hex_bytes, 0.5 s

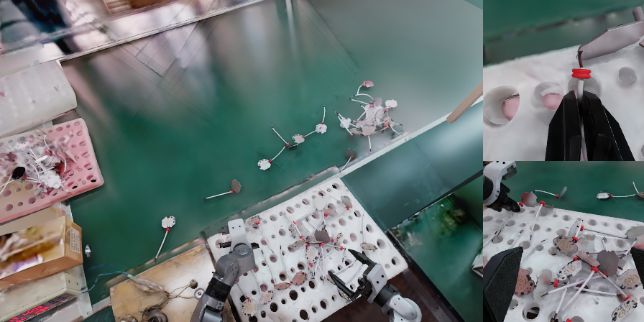R 274 775 160, -63 26 73, 75 0 66, 82. L -15 910 275, -13 79 60, 97 -1 22, 3. Camera 953, 0 84 54, 100 0 0

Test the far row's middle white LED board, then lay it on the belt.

8008008008008008000008FE8046A28037E37FFFFF
